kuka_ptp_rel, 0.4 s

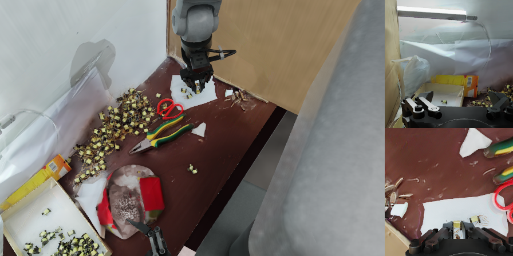R joints 47 70 -148 102 31 -2 -14, 356 -298 21, -3 -7 -100, 74 67 -6, 16. L joints 124 -69 -30 -135 -7 -1 -8, 292 191 218, 94 -15 -31, -16 -99 -2, 89. Camera 122 195 842, 21 -40 -89, -89 -46 0

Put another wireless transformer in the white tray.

R: PTP_REL {A1 0.26, A2 -0.89, A3 0.78, A4 -0.01, A5 -0.43, A6 0.02, A7 -1.13}
R: GRIP(28.2)
